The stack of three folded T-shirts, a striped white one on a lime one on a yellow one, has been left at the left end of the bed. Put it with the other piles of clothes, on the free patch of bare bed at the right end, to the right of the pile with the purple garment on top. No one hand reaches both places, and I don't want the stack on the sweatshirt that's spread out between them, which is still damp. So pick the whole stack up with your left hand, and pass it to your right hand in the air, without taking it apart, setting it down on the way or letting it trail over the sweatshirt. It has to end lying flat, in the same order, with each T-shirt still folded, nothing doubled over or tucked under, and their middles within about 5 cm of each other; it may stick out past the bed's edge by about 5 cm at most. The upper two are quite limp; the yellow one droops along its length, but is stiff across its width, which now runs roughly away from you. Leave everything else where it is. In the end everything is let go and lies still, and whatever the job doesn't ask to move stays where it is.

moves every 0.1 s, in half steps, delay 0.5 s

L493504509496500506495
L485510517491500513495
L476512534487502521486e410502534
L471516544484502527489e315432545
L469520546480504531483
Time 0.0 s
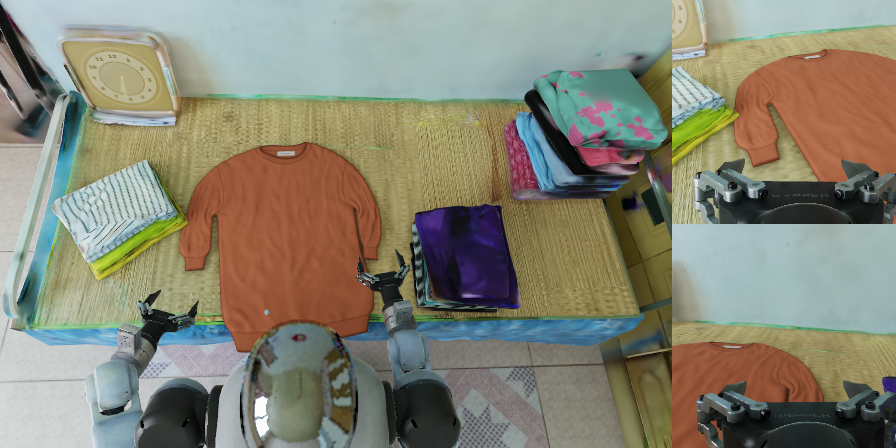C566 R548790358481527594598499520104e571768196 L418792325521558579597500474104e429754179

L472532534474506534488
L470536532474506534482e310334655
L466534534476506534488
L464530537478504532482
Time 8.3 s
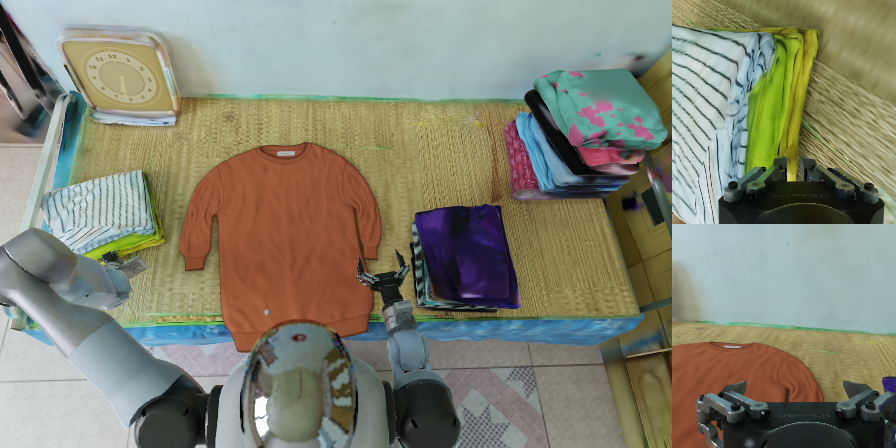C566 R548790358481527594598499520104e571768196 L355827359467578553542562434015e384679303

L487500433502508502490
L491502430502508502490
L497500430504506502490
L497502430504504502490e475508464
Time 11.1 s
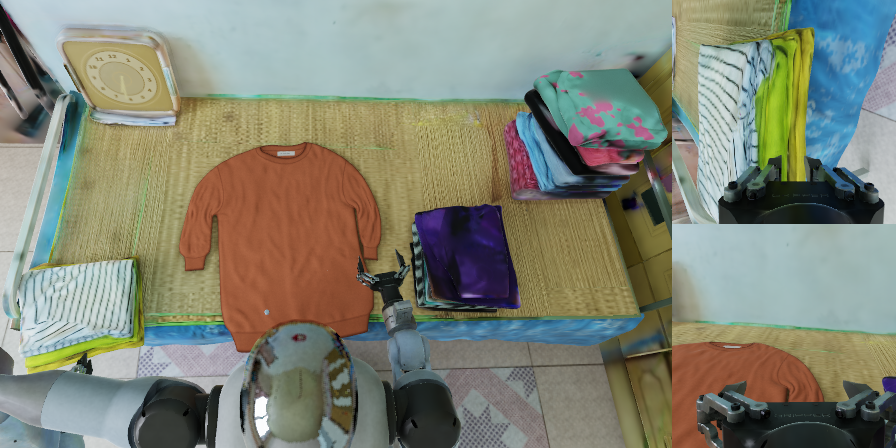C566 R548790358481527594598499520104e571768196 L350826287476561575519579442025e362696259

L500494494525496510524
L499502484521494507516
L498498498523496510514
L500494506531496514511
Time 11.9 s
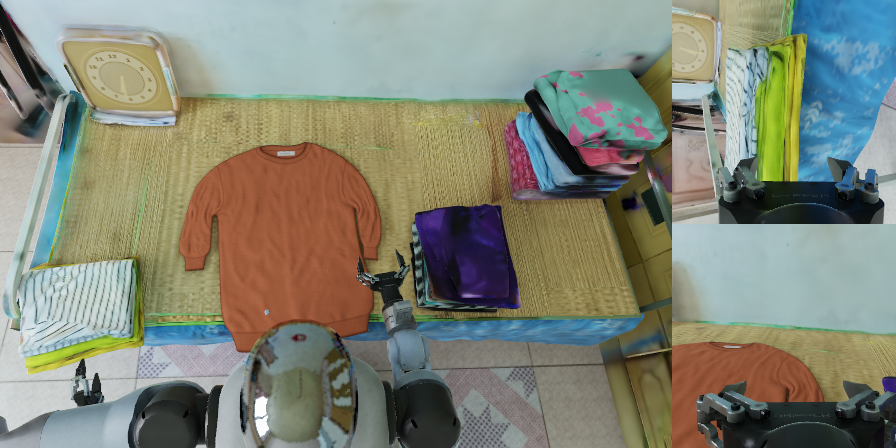C566 R548790358481527594598499520104e571768196 L352825283469536588512593466080e364711229

L492498505519496509506
L492502505504498504500e515518487
Le507504489
L496500496
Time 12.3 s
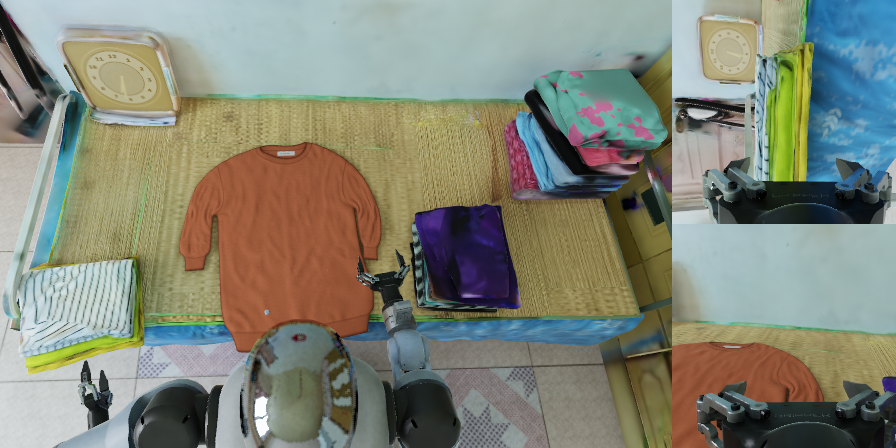C566 R548790358481527594598499520104e571768196 L355824283464511593505599490096e372725212

hold
hold
hold
hold
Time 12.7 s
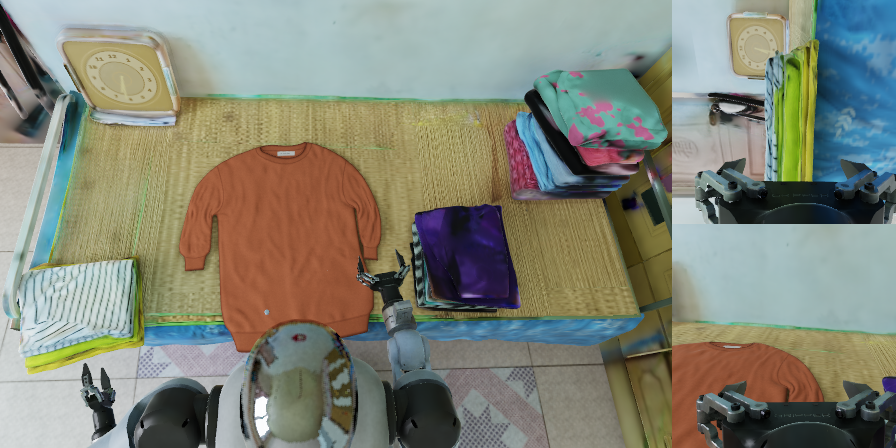C566 R548790358481527594598499520104e571768196 L354824284462502593502600499102e378733205

L486500525500492502500
L470500552500484502500
L479492550504490500500e517512483
L481492545504492500500e522514474
L470496536500486500500
L475492544502488500500
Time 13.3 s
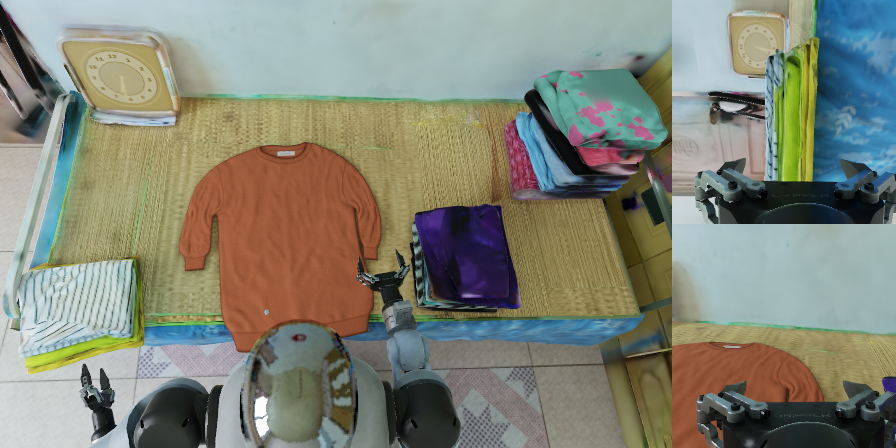C566 R548790358481527594598499520104e571768196 L353824284461502592501600498102e379733204

L488492533504494500500e515514489
L490494527502494500500e519516485
L485496521502492500500
L488492523502494500500
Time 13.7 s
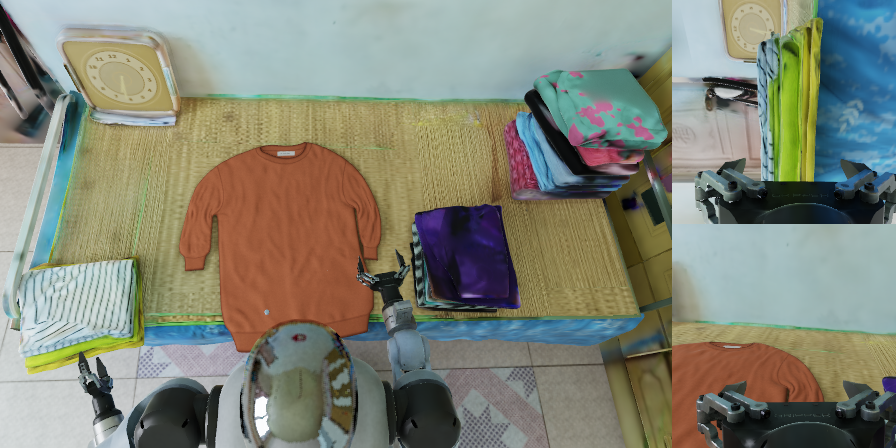C566 R548790358481527594598499520104e571768196 L348825292453503588501600498102e382736202

L489496521
L493496519502496500500e512512493
L493496517e513514491
L493496513
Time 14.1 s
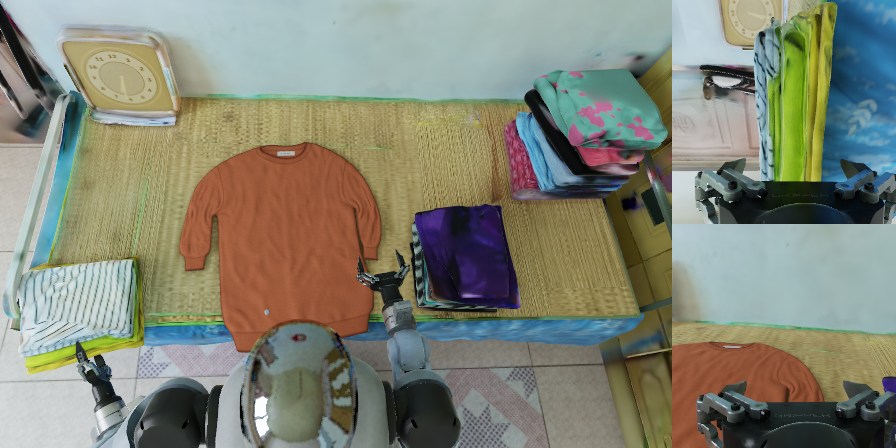C566 R548790358481527594598499520104e571768196 L345824298448502586501600498102e384739201

L493494515500496502500
L493496515
L497496512
L499498508502498500460
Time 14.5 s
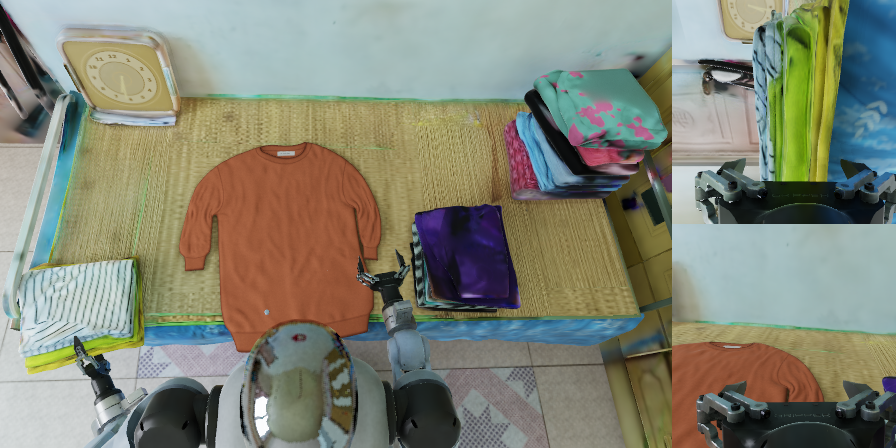C566 R548790358481527594598499520104e571768196 L343824302445502584501600498102e385740201

L498498504502498500460
L498498504502500500460
L498498502500500500460
L498500502500500500460
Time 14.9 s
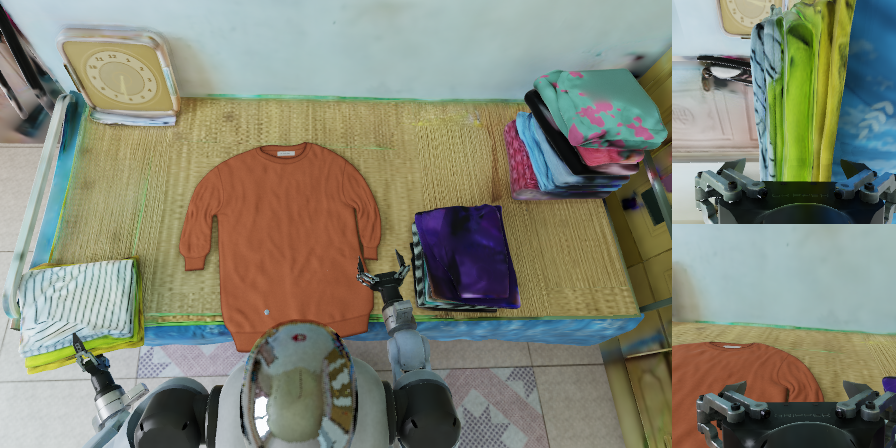C566 R548790358481527594598499520104e571768196 L342824303444502583501600498102e386741201

L500502502500500498460
L500502500500500498460
L500502500500500500460
hold
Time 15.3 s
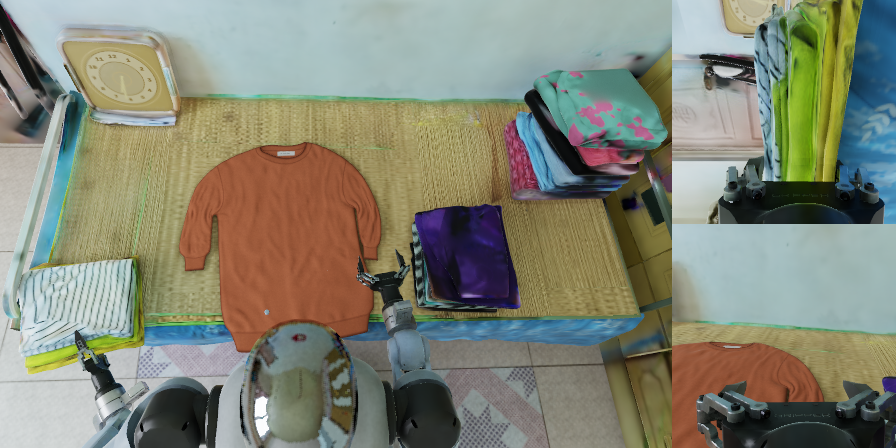C566 R548790358481527594598499520104e571768196 L342823304444501583500600499058e386742201

hold
hold
hold
hold
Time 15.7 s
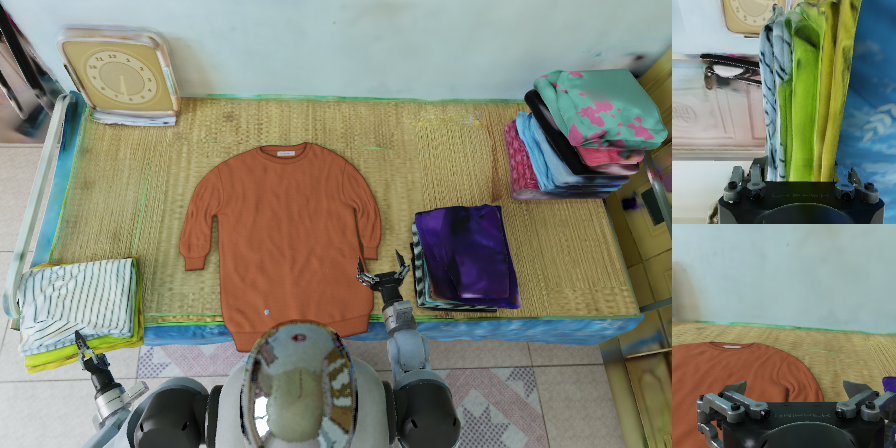C566 R548790358481527594598499520104e571768196 L341823304444501583501600499053e386742201

hold
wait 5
R498496500506496496500 L508478501500508500490
R498494500509492491500 L516456501500514500490
R498498496511490487500e565480506 L522436502500520500490
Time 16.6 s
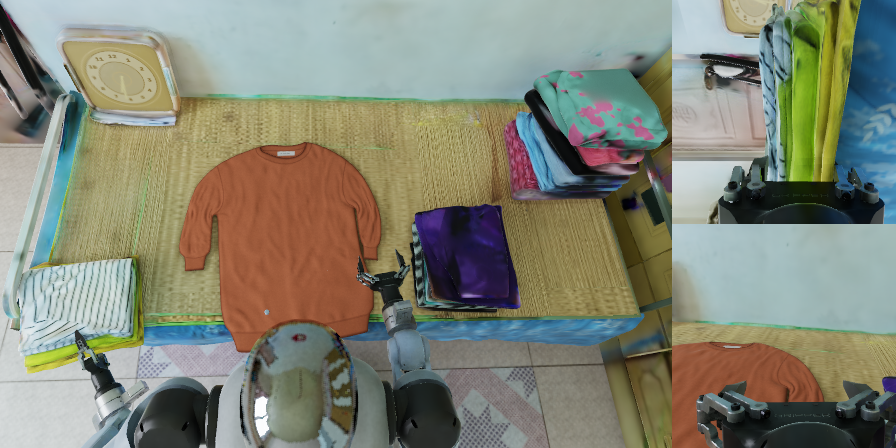C566 R548790358481527594598499520104e571767196 L341823304444501583501600499053e386742201

R498498496513488487500e573478507 L522420506502522500490
R494500494513486487500 L521410511504522502490e474418494
R498504496507492491500 L513438509504514502490e493454486
R498502498507492491500 L513440507504512502490
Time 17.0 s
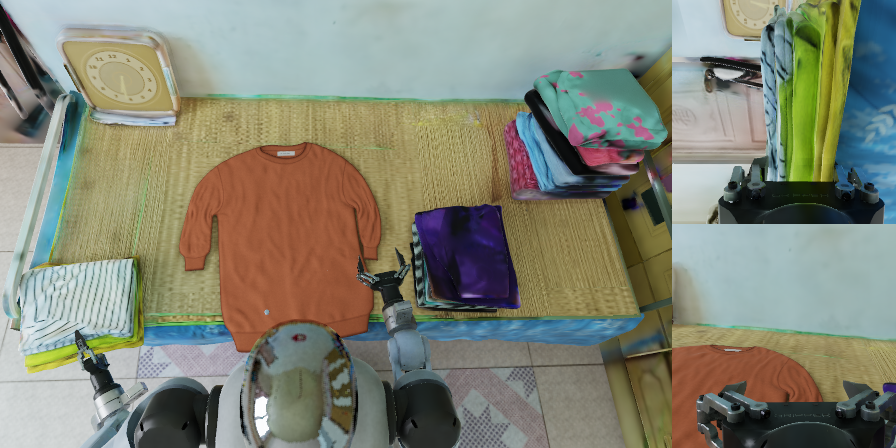C566 R547789358479524595597495522104e575767197 L343821303447503585501600498053e383737201

R496496498511490487500 L517424511506516502490
R500496498513488485500 L523410514506522502490
R500498498507492491500 L515438513504514502490
R502500498507494491500 L525446514504516502490e503464488
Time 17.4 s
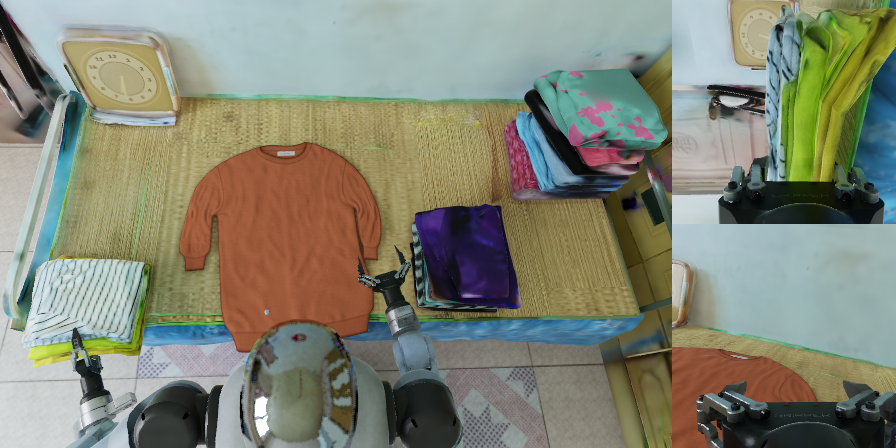C566 R547787358474517595595485528104e583764197 L347811304458504591502600496053e378724200

R496494498513490487500 L539436519506520502490e507460483
R496498498515488485500 L542422523508522501490
R500500500509492491500 L527446518506514500490
R500498500507492491500 L535454520506516500490
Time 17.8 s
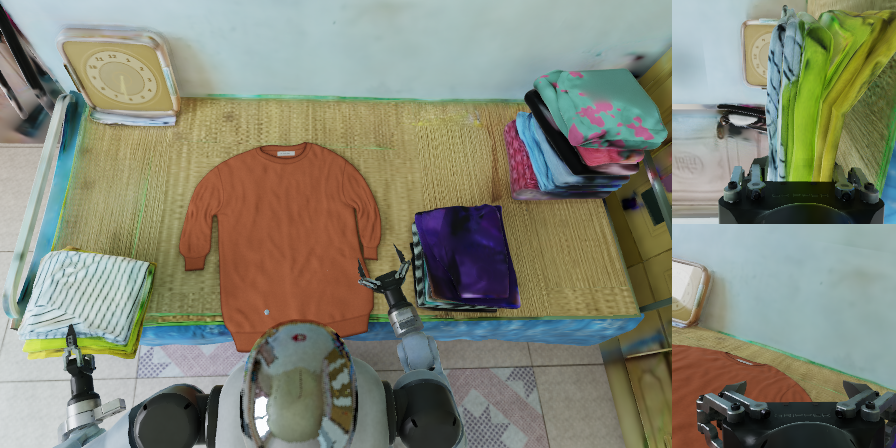C566 R546786358469512594591475533104e588763199 L350798304469504595501600497053e375711201

R498492500513490487500 L552450525506522500490e507476489
R498492500515488485500 L562440532508526501490e513478483
R500494500515488487500 L556440528508524501490
R500494500515488487500 L558446528506526500490
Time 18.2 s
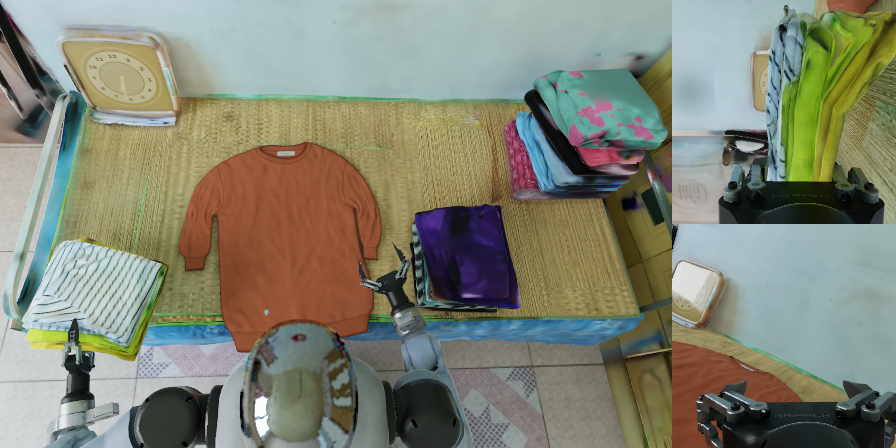C566 R545785357463506593586465537104e591762200 L357789307482503598501600497053e375703199

R498496500513488485500 L562448532506526500490e509488487
R500498502507492491500 L540462523506516500490e516504475
R500494502509492491500 L536462524508512499490
R498494500513490487500 L552462532508520499490
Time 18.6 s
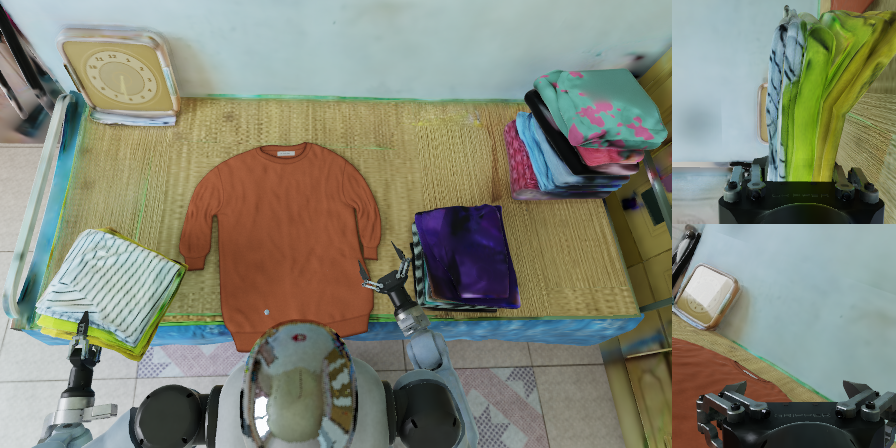C566 R544783357457501590580455539104e594762202 L367783310496502600501600498053e376699198

R500492500515488485500 L571458539508526497490
R502496502509494491500 L544468527506516500490e509514485
R500496502509494491500 L544474527506514500490e511522483
R496492500513490489500e526494522 L553472536508516497490
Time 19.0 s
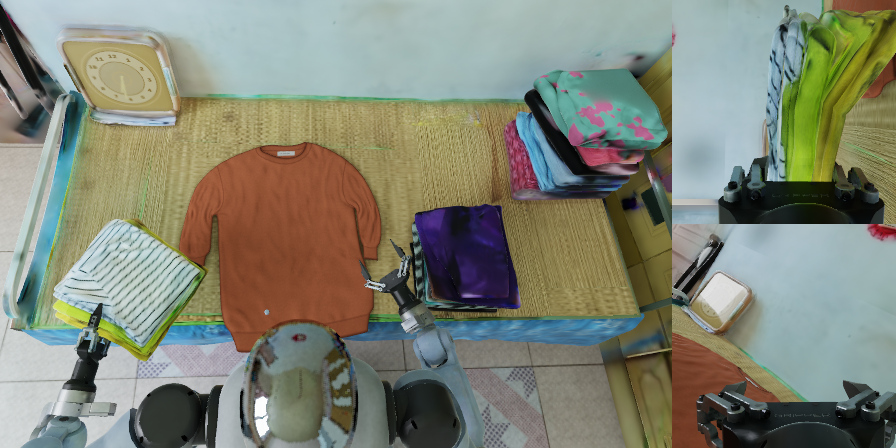C566 R543782356449497586572444541104e598761205 L378778314511502599500600498053e377696197

R500492502515488487500e534492528 L573470545508522497490
R500498500509492491500 L548474531506514500490
R498498500507492491500 L546476529506514498490e493514511
R496494498513490489500 L559480536506520498490e487518521
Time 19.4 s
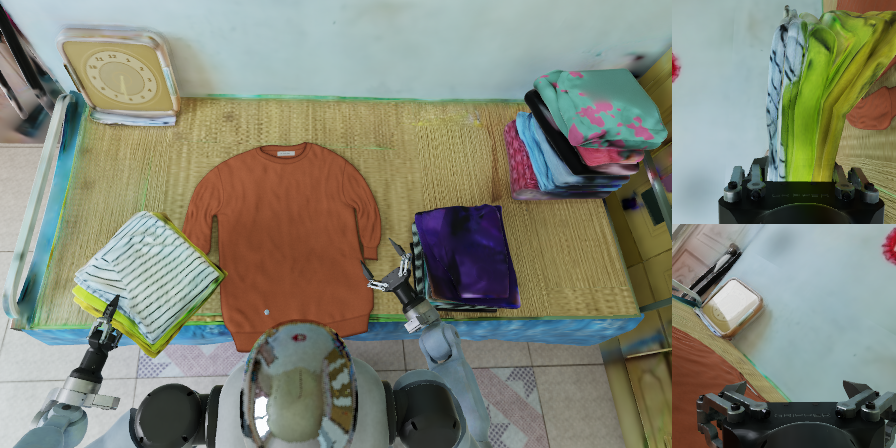C566 R543781356444494583565436540104e600761208 L388775318524502597500600498053e377697197

R498490502515488487500 L571476543506522498490
R502496504507494491500e534484524 L546476529506514498490
R502494502509494489500e540478525 L546478527506514498490
R494496496513488487500 L559480536506518498490
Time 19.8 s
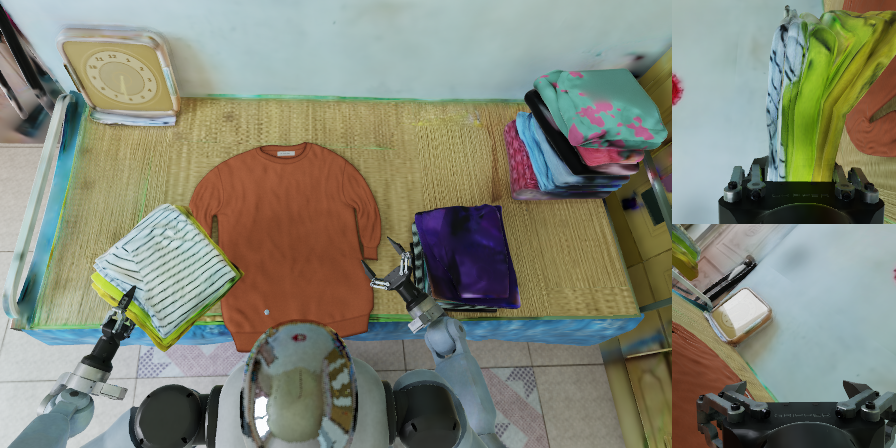C566 R542779356437492577557427539104e605760212 L398774324535501594501600498053e375700200

R496494498515488487500 L573478541506522498490
R500496504509494491500 L548478527506514498490
R502494502509494491500e538474529 L548478527506514498490
R498492500513490489500e551464539 L560482534504518498490
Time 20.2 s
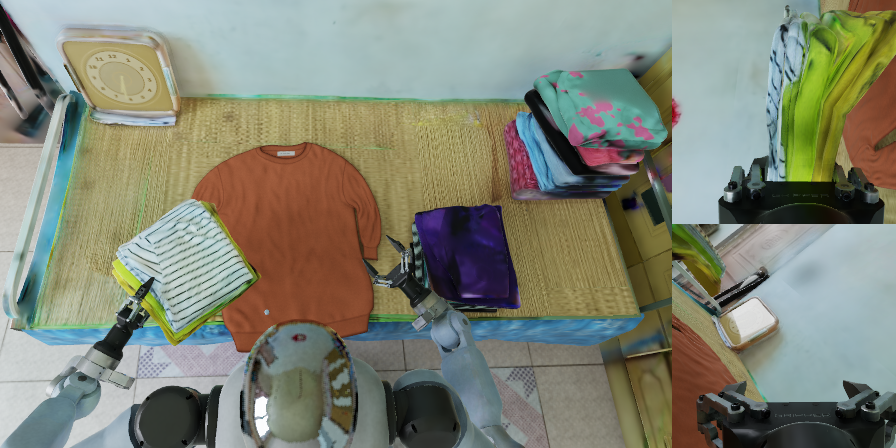C566 R542778356431491572548420535104e609759216 L409773329546501589501600499053e371702206

R496494498513486487500 L571478541506522498490
R496498498507492491500 L546478527506514496490
R500494502509494491500e534470532 L544480525506514498490
R498492500513490489500e551452547 L556482532504518498490
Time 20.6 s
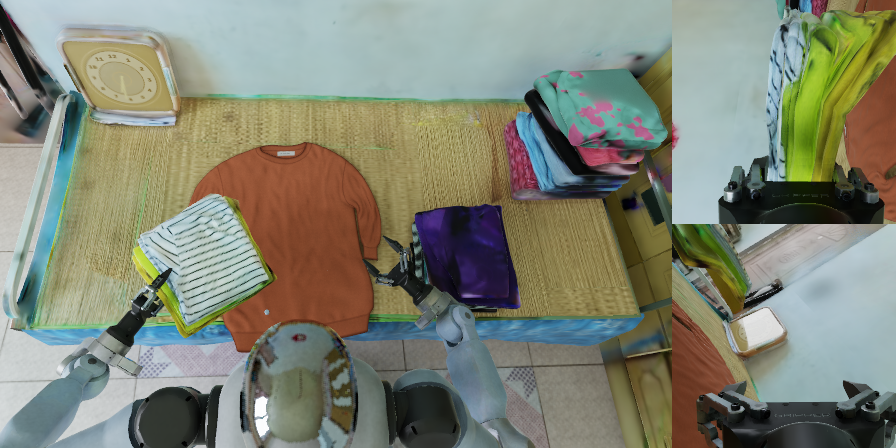C566 R541777355427490567541414532104e612758220 L418773334555500584501600499053e368703214

R498494500515486485500 L571478539506522496490
R498500500509492491500 L546480527506514498490
R500496502509492491500 L546484525504514498490
R496494498511490487500e531460540 L556484532504518498490
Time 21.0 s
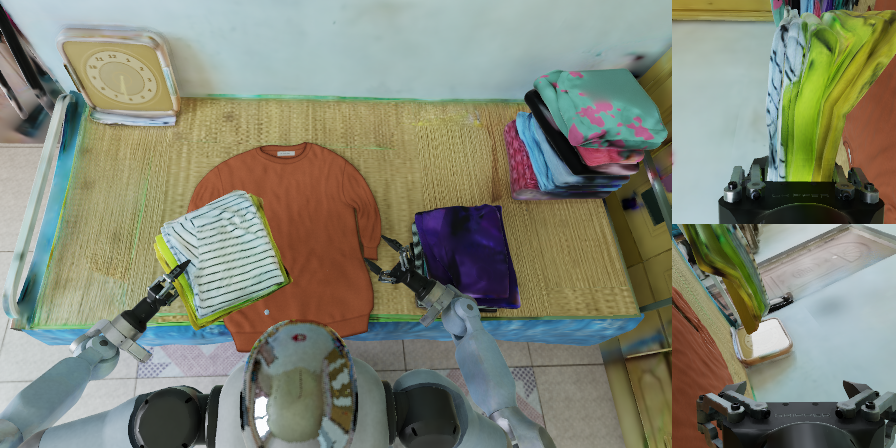C566 R540775355421490560531409526104e620752227 L430773340565500576501600499053e363704227

R498490500515488485500e531458544 L573478537506522496490
R496496498509492491500 L544480525504512496490
R496498500507492491500 L546486521502514498490
R494496498513490489500e516474533 L558486530504518498490
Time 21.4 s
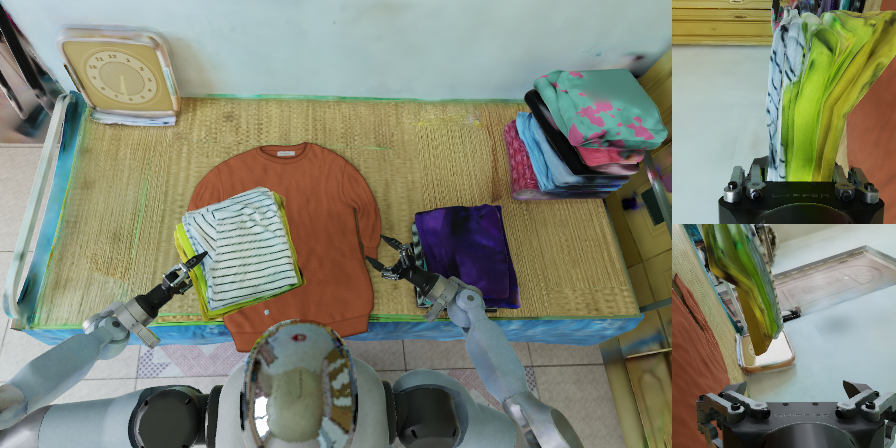C566 R540774355416492554523405521104e626746233 L439772345572499569501600499053e361703241

R496488502515490489500e519468539 L569478535506522496490
R496496502507492491500 L546480525504514496490
R484496503506494494500 L535484520504510496490
R476498504508494493500e508486528 L535484520502510496490
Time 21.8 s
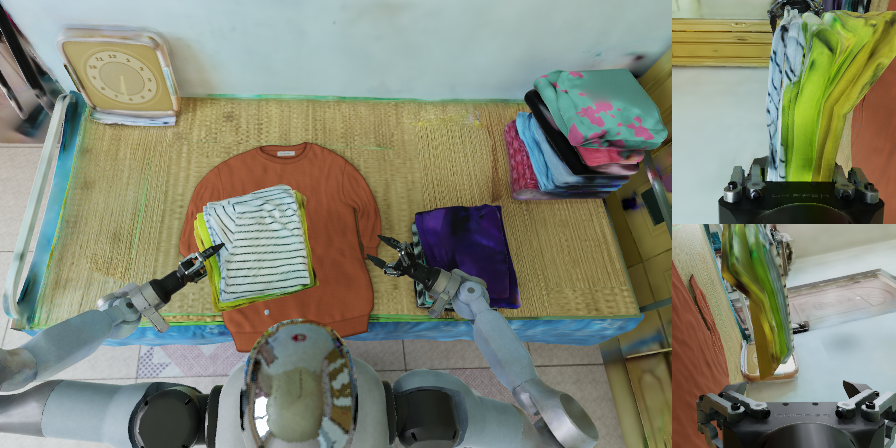C566 R539773354412495547513402514104e631739241 L450772351580500560502600499053e362700260

R474494504508496495500e510480531 L537480519504512496490
R480496501506496496500 L531480518504508496490
R482496499504496496500 L525482514504506496490
R486498503e505486520 L523482510504506496490
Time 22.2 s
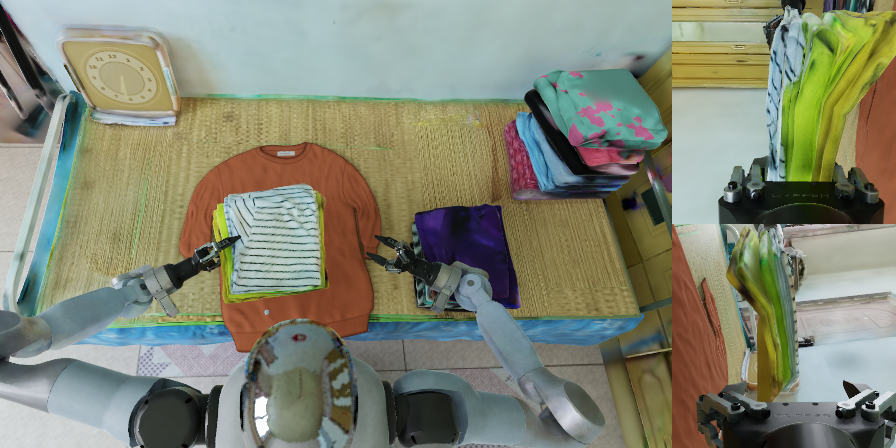C566 R538771355409497542506400507104e633736245 L459772355586499551502600500053e364700272

R488496501502496498500e508480524 L519482509504506496490
R490496501 L519480509502504496490
R490496503504498498500 L517480509502504496490
R490500501 L519480509504504496490
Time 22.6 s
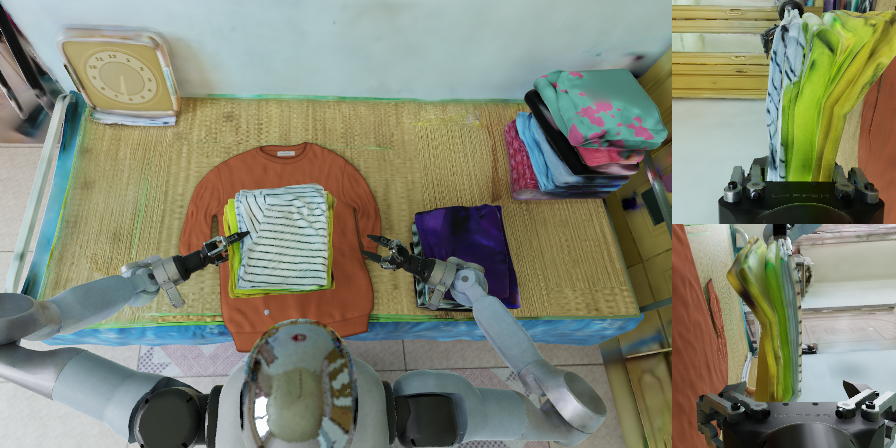C566 R533771355408499539502400503104e634734250 L465772359589499546502600499053e367700280

R490498501502498498500e505486518 L519478511504504496490
R494498500e505482516 L513478507504502494490
R498496502 L508480503504502494490
L506482504
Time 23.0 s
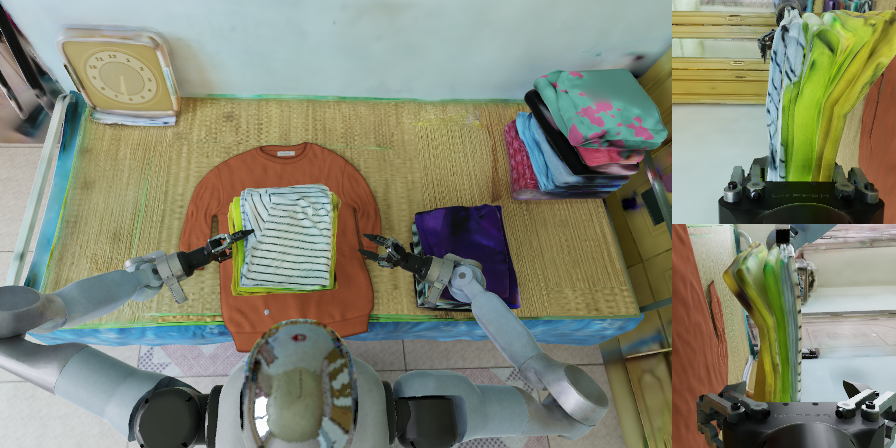C566 R531771356407500537501400502104e635732252 L467772360590499544501600499053e368700282

L508482503
L508480503
L508480501
L506486502
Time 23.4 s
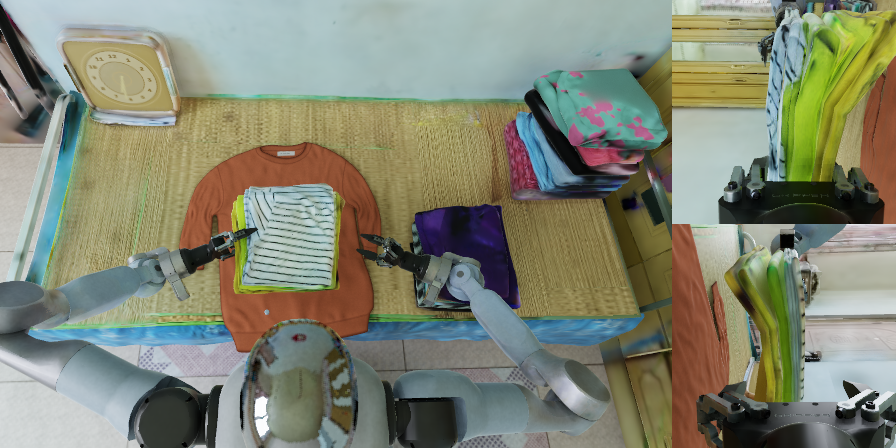C566 R530771356407501536499400501104e635731254 L469771360591499542502600499053e369700284

L504492500
L502494500
hold
hold
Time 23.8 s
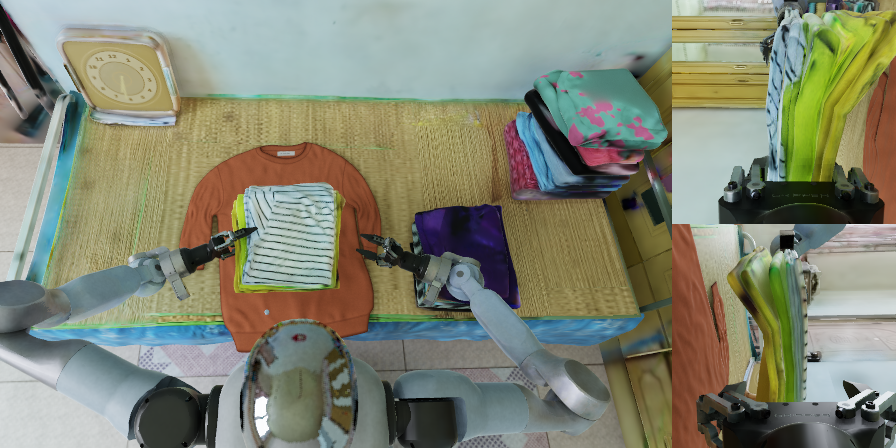C566 R530771356407501536499400501104e635731254 L469771361591498542503600500053e369700285

hold
hold
hold
R473500510
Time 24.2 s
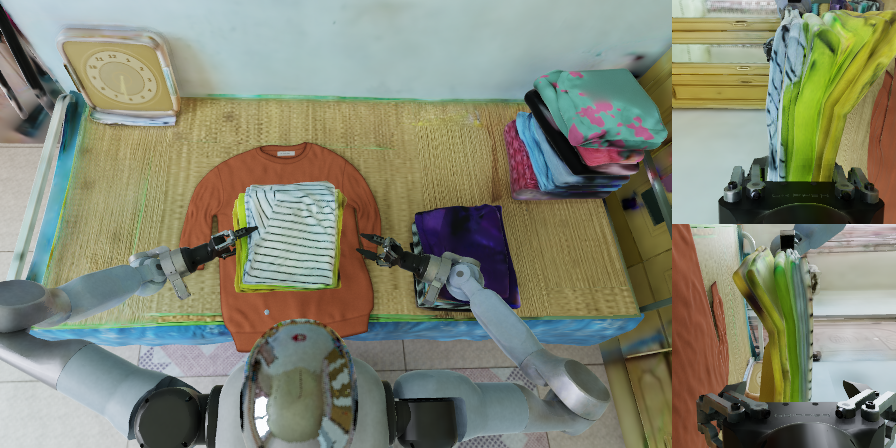C566 R530771356407501536500400501104e635731255 L470769361591496541504600501053e369700285

R445500520
R449496516
R451496517
R449498522502500500500e486522531
R451496515e488516533
R474500508
R478500507
R477502510
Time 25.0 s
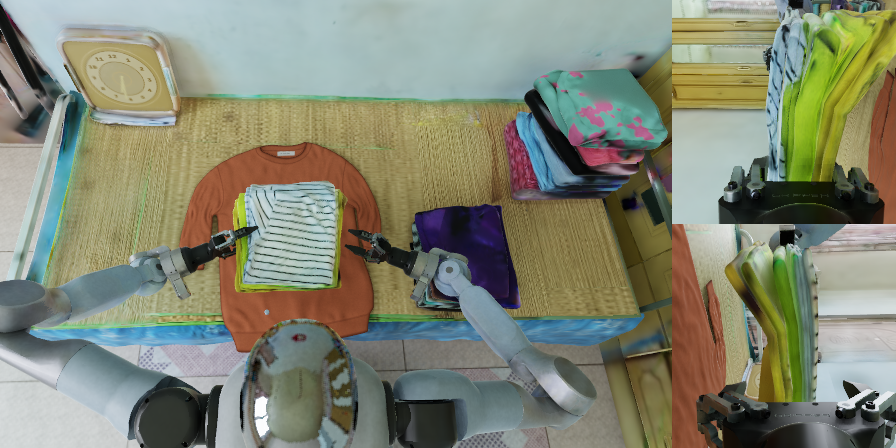C566 R521771359407501536500400501104e632738257 L470769361591496541504600501053e369700285

R477500510
R482500507e497498520
R484500507e501492520
R486502505
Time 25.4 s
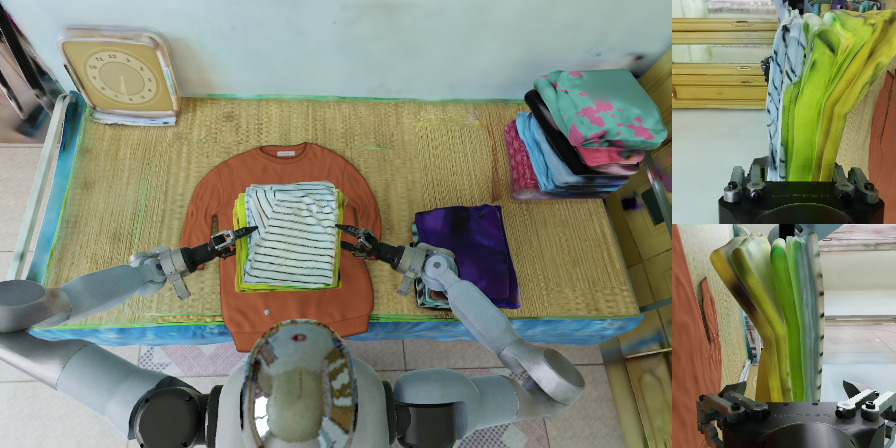C566 R513770362407500536500400500104e630742262 L470769361591496541504600501053e369700285

R488502505
R488502507
R490502507
R494502504500502500460
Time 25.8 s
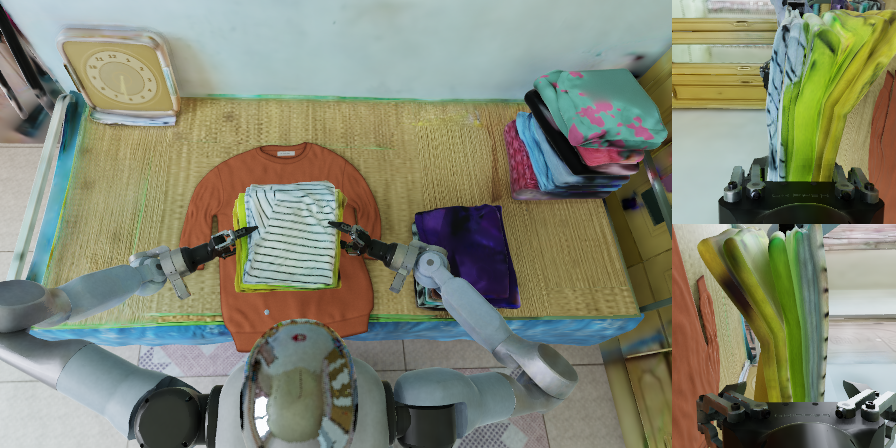C566 R509770364407500536500400500104e628744265 L470769361591496541504600501053e369700285

R500504502500502500460e503492508
R500504498500500500460e505490508
R502502498500498500460
R502502500500500500460
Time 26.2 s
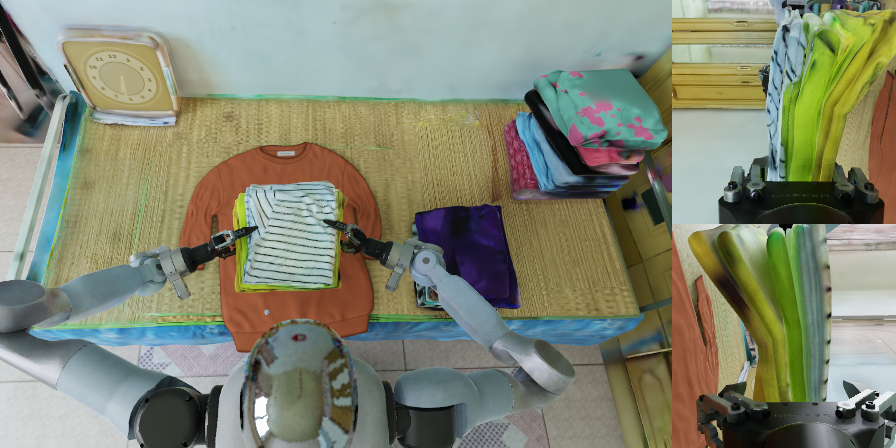C566 R506770365407500536500400500104e628744267 L470769361591496541504600501053e369700285

R502506500500500498460
R502506500500500498460
R502506500500500498460
R500506500500500498460
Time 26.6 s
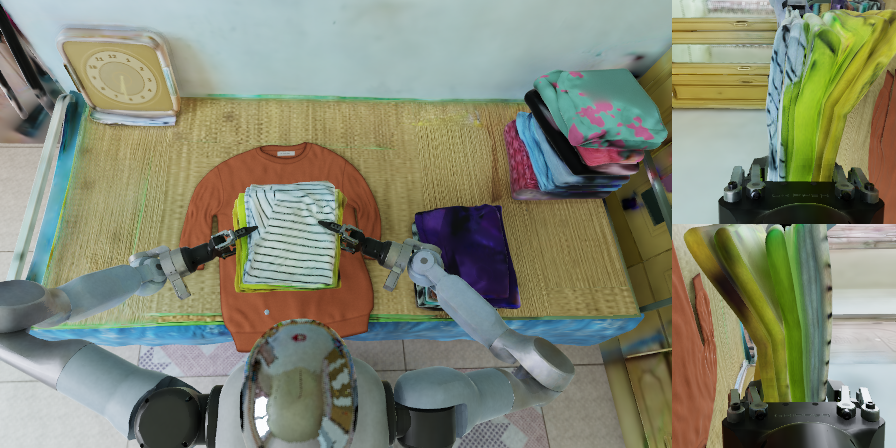C566 R505769365407499537501400499053e628744268 L470769361591496542504600501053e369700285

R500506500
R500506500
R500504500
R502504500
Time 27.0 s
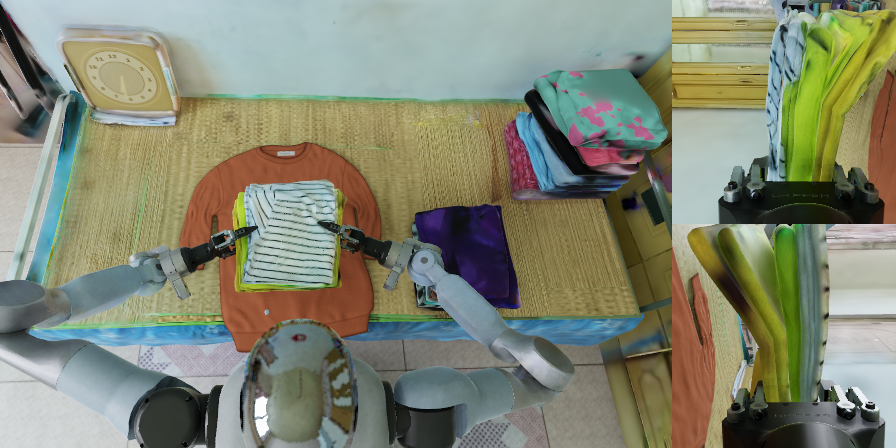C566 R505769365407499537501400499048e628743268 L470769361591496542504600501053e369700285

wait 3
L500500500500500500537
L500500500500500500537
L500500500500500500532
R498492500 L500504502500500502513
R496488500 L500506500
R498488500 L500506500
R498490500 L500506500
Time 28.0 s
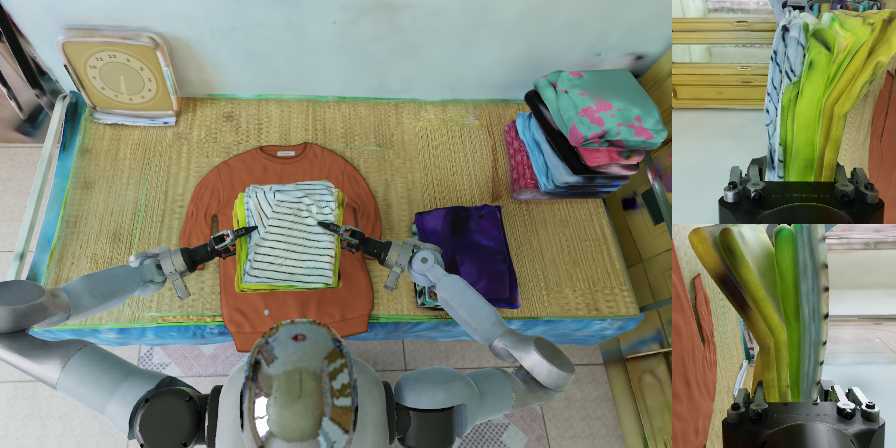C566 R506770365407500537500400499048e628743268 L470769361591496541504600501066e369700285

R498490500 L500504500
R520486499500506502490 L471504486498500500514
R544482497500510502490 L444506474498500500514
R562480498500514502490 L430510475498496502510
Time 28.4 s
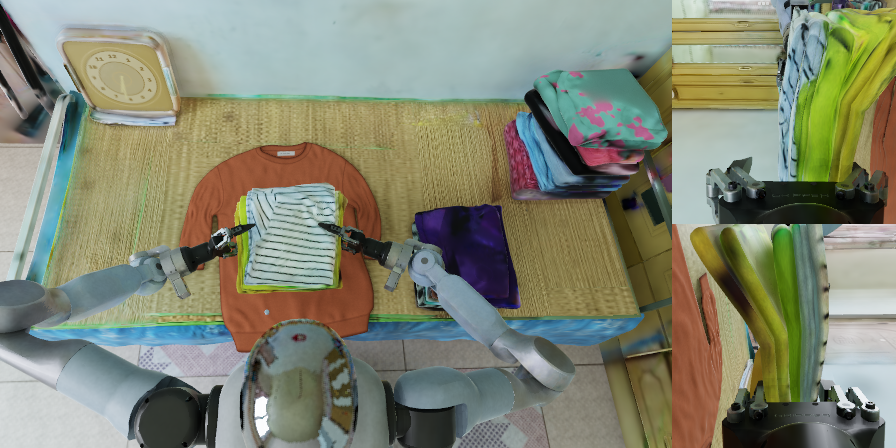C566 R506772365407501537499400500048e628743268 L470768361591496541504600501089e369700285

R568478497500516502490 L436508476
R570480493500516500490 L438506476
R544486495500510500490 L457508485
R542486495500510500490 L469508490
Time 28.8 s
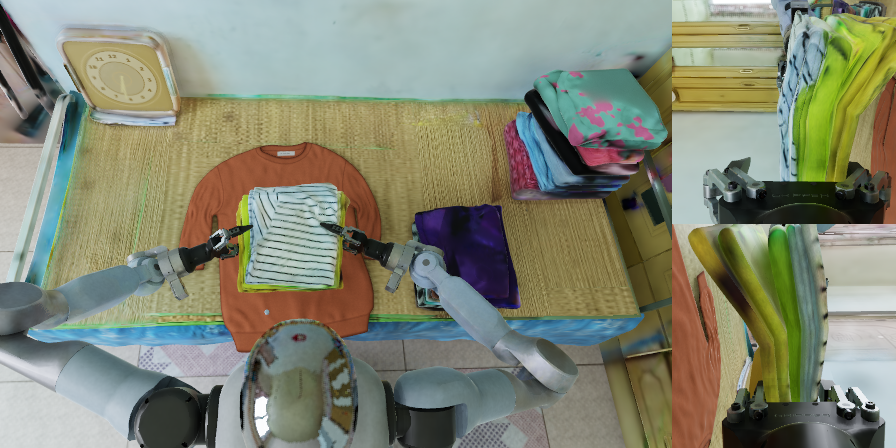C566 R509771365408500539499400500048e629741266 L467768359591496540504600501096e368699283

R558482494500514502490 L473504488
R574482495500518500490 L465506486
R546488495500512500490 L475506492
R542490493500510500490 L482506495
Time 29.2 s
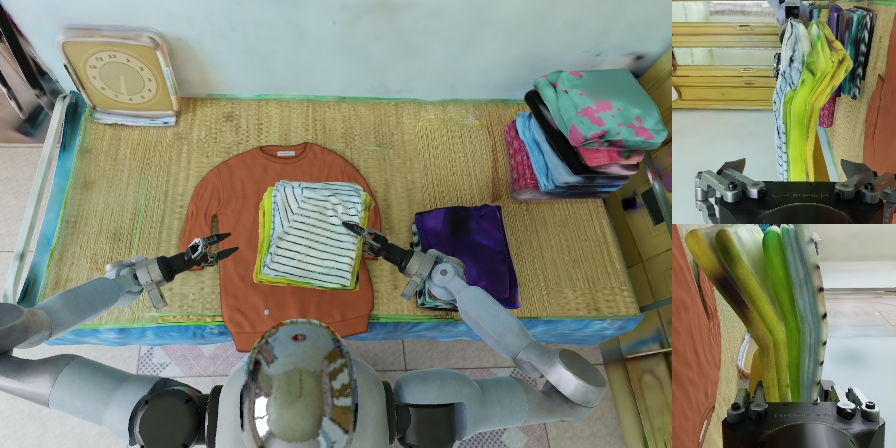C566 R522767364413501549499400500048e635729259 L456769354591496541504600501102e365699273

R558486492500516500490 L483504493
R574490491500520498490 L479506491
R543496489498510500490 L486506495
R541498489498510500490 L492504499
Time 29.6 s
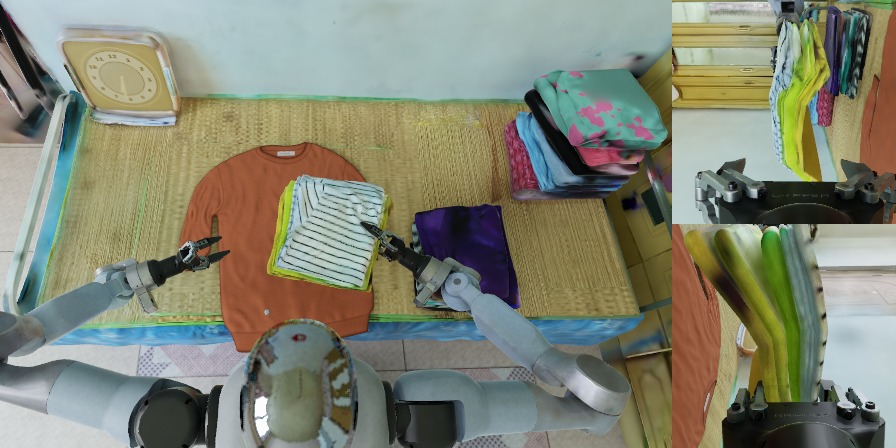C566 R535765364419501558499400500048e639715255 L450769352591496542504600501102e364699269

R561492490500518500490 L496504498
R573496489500520498490 L496504498
R543500489500512500490 L496506498
R543500489500512500490 L496506498
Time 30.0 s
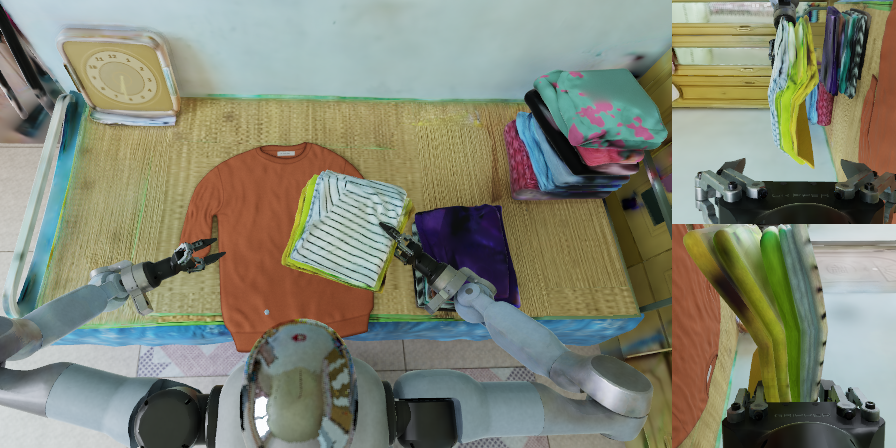C566 R546762363425501566499400500048e640703254 L448769351591496542504600501102e363699268

R561494488500518500490 L496504498
R573498487500522498490 L498502498
R545500489500512500490
R545500489498512500490
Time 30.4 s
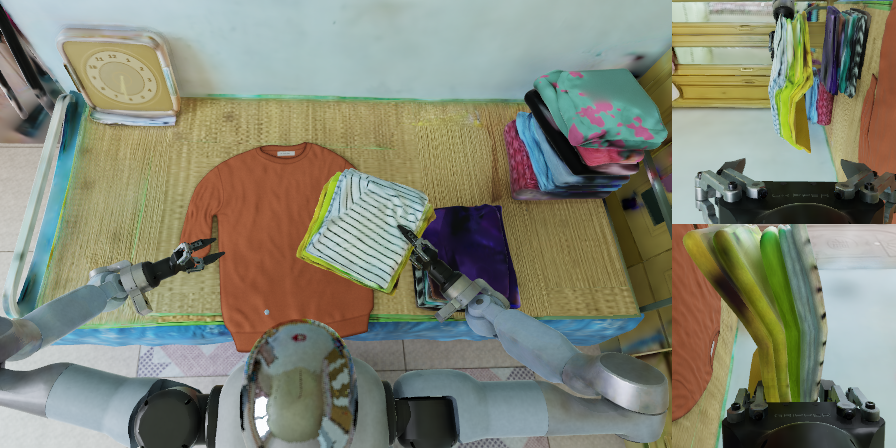C566 R558761361433501574499400500048e639692254 L448769351591496542504600501102e363699268

R563494490500518500490e491460513
R573496487500520498490
R543500489500512498490
R545500491500514500490
